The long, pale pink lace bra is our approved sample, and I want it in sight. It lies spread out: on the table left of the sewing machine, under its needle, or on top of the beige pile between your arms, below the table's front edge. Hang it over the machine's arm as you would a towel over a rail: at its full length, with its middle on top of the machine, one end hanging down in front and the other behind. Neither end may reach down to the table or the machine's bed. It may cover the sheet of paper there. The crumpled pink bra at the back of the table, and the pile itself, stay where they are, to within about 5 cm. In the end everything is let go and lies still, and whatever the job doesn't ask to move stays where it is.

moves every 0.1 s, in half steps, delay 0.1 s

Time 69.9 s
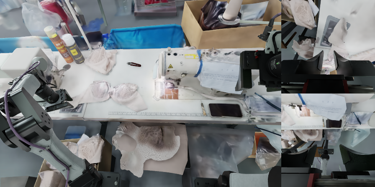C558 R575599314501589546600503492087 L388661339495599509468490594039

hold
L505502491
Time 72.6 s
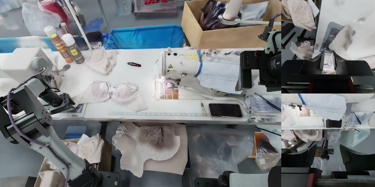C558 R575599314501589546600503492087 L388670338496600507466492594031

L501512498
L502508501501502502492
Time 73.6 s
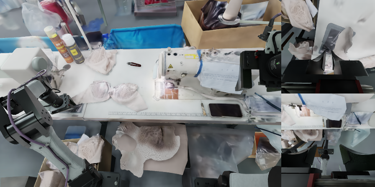C558 R575599314501589546600503492087 L387672339496599510466489593019

L505504489
L503504488
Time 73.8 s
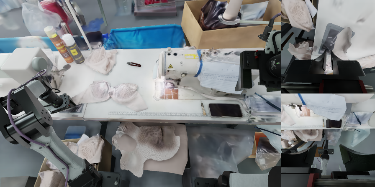C558 R575599314501589546600503492087 L387672340496599510466489593016

L503504488
L505502491496500499493
L505502491496500499493
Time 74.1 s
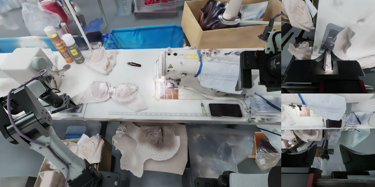C558 R575599314501589546600503492087 L387672340496599510466489593014

L505502491
L503502490
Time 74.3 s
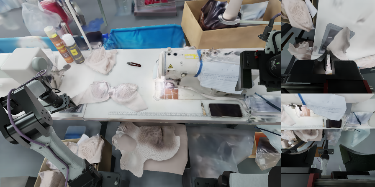C558 R575599314501589546600503492087 L387672340496599510466489593010

L505502491
L505502491
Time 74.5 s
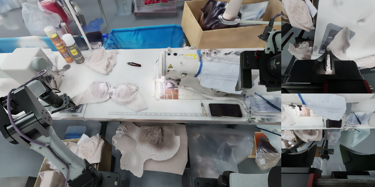C558 R575599314501589546600503492087 L387672340496599510466489593010

L505502491496500499490
L502502492496500499490
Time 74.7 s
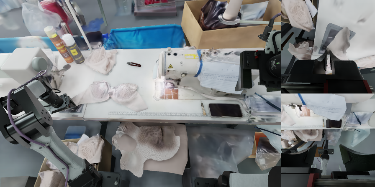C558 R575599314501589546600503492087 L387672339496599510466489593010

L502500492496500499491
L502500492496500499491
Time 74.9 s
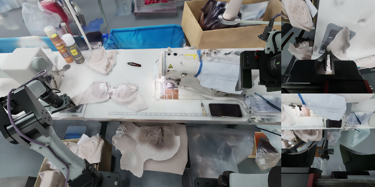C558 R575599314501589546600503492087 L388672339496599510466489593009

L502500494496500499491
L501500496
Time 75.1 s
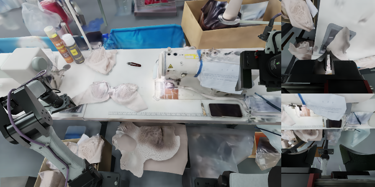C558 R575599314501589546600503492087 L388672339496599509466490593009

hold
hold
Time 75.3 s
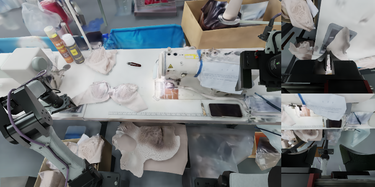C558 R575599314501589546600503492087 L388672339496600509466490593009

hold
hold
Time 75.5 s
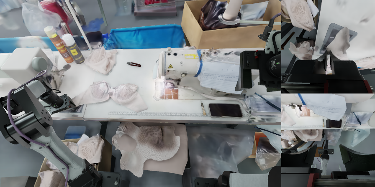C558 R575599314501589546600503492087 L388672338496600508466491594009

hold
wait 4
L498486499501506502492
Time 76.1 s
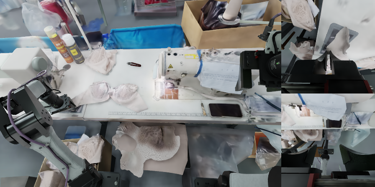C558 R575599314501589546600503492087 L388672338497600508466491594009

L497472497501510502492
L500448494506522502492
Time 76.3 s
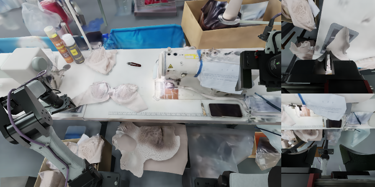C558 R575599314501589546600503492087 L388672338497600507466492594009

L502422492512532503492
L505390495526542505492
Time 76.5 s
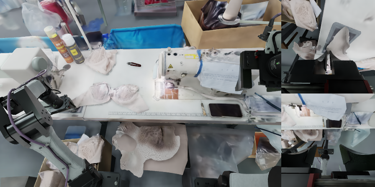C558 R575599314501589546600503492087 L389671335498600504471496595009

L505360504542548506492
L505330520562556509492
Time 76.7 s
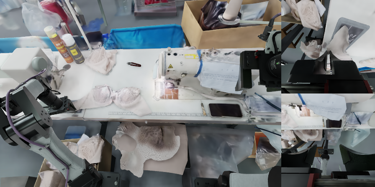C558 R575599314501589546600503492087 L391668331500600501480499598009

L515320527575562507492
L531324530579568508492
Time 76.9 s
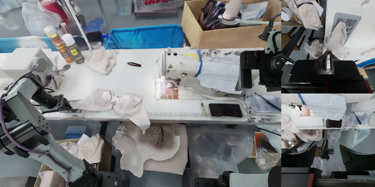C558 R575599314501589546600503492087 L391657329499600510491490599009

L542328528581572508492
L556330530582574513492
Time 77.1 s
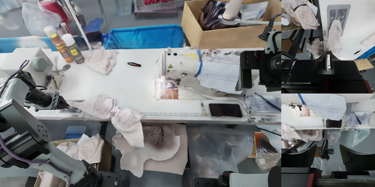C558 R575599314501589546600503492087 L393647328501598521505479598009

L564330532584574517492
L569328534588576520492
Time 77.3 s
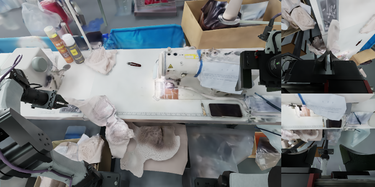C558 R575599314501589546600503492087 L397638327505595532521467592009

L576326534589576523492
L582326533590578525492
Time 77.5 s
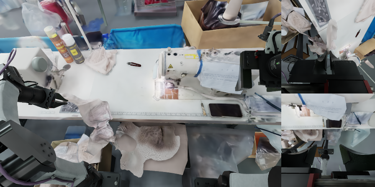C558 R575599314501589546600503492087 L401630326508590543535457583009

L584320534592578526492
L592312534594580527492
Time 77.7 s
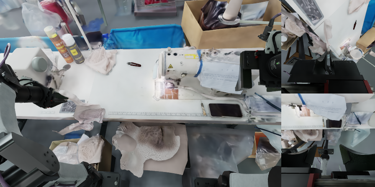C558 R575599314501589546600503492087 L406622325513585552549449571009

L597304533598580528492
L607304532601576526492
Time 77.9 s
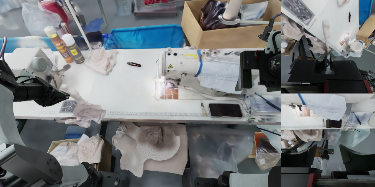C558 R575599314501589546600503492087 L412615325520578559560443555009

L620308525603574525492
L635312523606570522492
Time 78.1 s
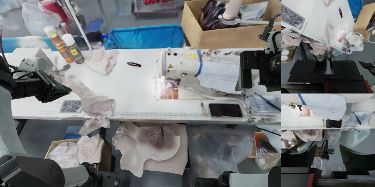C558 R575599314501589546600503492087 L419607326527570566569438537009

L638312526611568519492
L642314527614564515492
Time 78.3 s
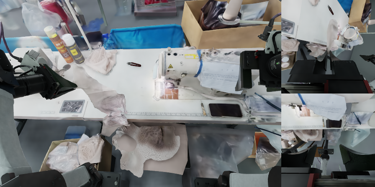C558 R575599314501589546600503492087 L429599326536561571575436518009

L645320524613562513491
L645318522612560509491
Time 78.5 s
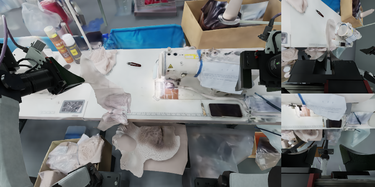C558 R575599314501589546600503492087 L439593327544550574578437497009

L645308516614560507491
L645308510611556504491
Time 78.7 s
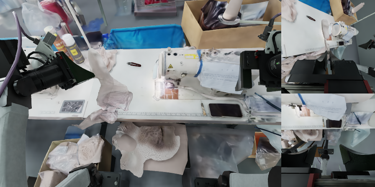C558 R575599314501589546600503492087 L450588329553540574577440477009

L645312501610554502491
L641330494601546497491
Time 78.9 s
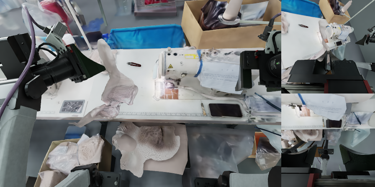C558 R575599314501589546600503492087 L461582330563530572573446459009

L633344494593536493491
L626362494584528490491
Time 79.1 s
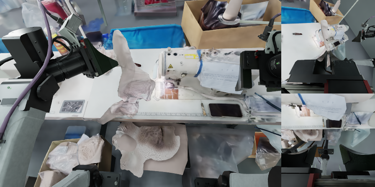C558 R575599314501589546600503492087 L472578331571522566567452444009

L623376497577522486491
L620386502571516483491
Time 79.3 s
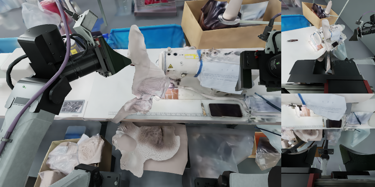C558 R575599314501589546600503492087 L483576330577517562563458434009

L617388504568514480491
L616380501569514476491
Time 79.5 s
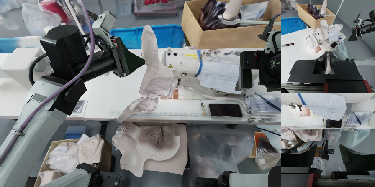C558 R575599314501589546600503492087 L494578330579516559560461430009

L616372501570516472491
L613368498569516469491
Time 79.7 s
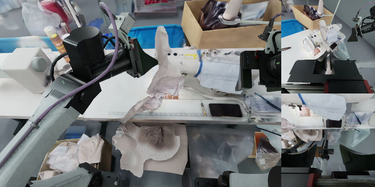C558 R575599314501589546600503492087 L503580331581514557558465426009

L609366497567516469491
L593358493566516466491
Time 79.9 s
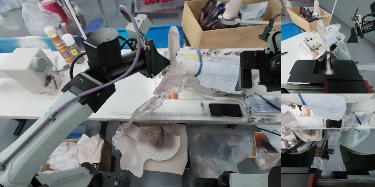C558 R575599314501589546600503492087 L513582332583513554555469423009

L582344490565514462491
L547328486561512459491
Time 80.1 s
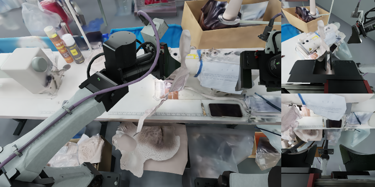C558 R575599314501589546600503492087 L521586333584513552554472420009

L523320484558510458491
L507320483553508459491
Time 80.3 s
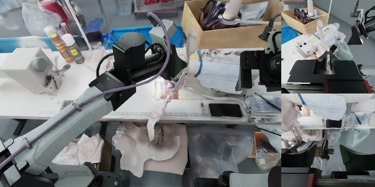C558 R575599314501589546600503492087 L525586333585512551553474419009

L503324480551510460491
L504330478548510462491
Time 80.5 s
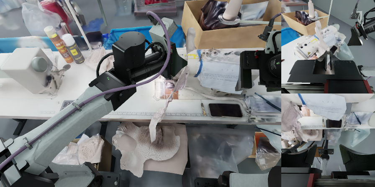C558 R575599314501589546600503492087 L525585334585510552553475419009

L505336476548510462491
L505348476546510463491
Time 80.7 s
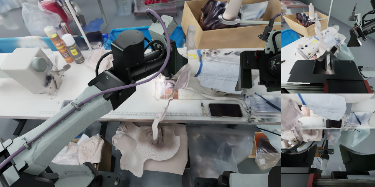C558 R575599314501589546600503492087 L525581334585507552553476418009

L502374478540510468491
L500394479532508474491
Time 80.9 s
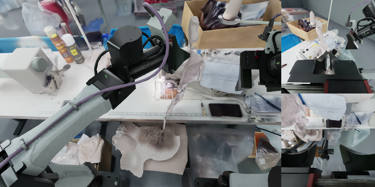C558 R575599314501589546600503492087 L525576334585501552551479417009

L497410481527506477491
L497424487524504482491
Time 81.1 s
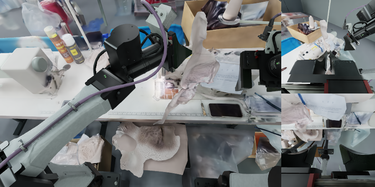C558 R575599314501589546600503492087 L526572333586496550549480415009

L498446491519502485491
L500468500511500489491
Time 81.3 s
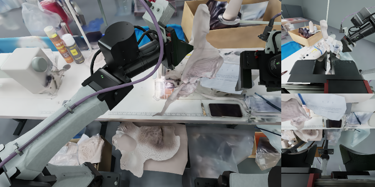C558 R575599314501589546600503492087 L525567332587490549547483413009

L501484502506500493491
L501496504
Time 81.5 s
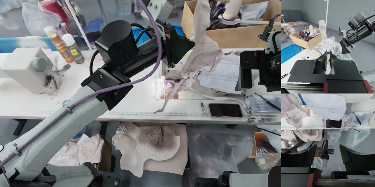C558 R575599314501589546600503492087 L525564331587486548546485413009

L501504504
L501508504
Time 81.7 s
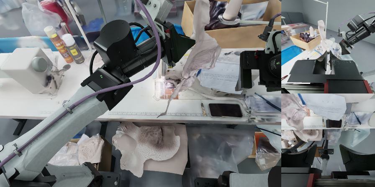C558 R575599314501589546600503492087 L525563331586484548546485412009

L501510504
L501512504
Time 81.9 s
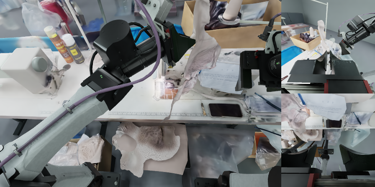C558 R575599314501589546600503492087 L525562331586483548546486412009

L501512504
L501512504
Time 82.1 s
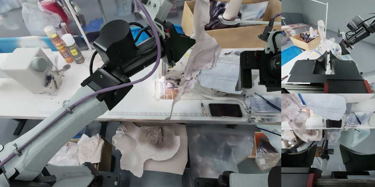C558 R575599314501589546600503492087 L525562331586483548546486412009

L501512504
L501510504
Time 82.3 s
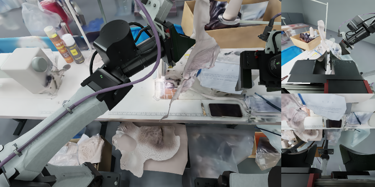C558 R575599314501589546600503492087 L525562331586483548546486412009

L501510504
L501510504
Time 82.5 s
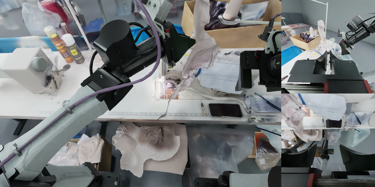C558 R575599314501589546600503492087 L525562331586483548546486412009

L501510502
L501510502
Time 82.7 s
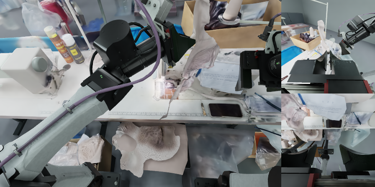C558 R575599314501589546600503492087 L525562331586483548546486412009

L501510502
L501510502
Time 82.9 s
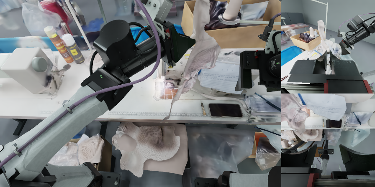C558 R575599314501589546600503492087 L525562331586483548546486412009

L501510502
L501510502
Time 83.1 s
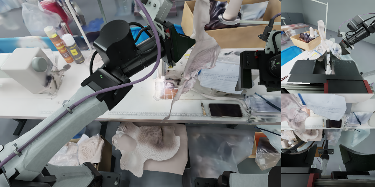C558 R575599314501589546600503492087 L525562331586483548546486412009

L501510502
L502510501
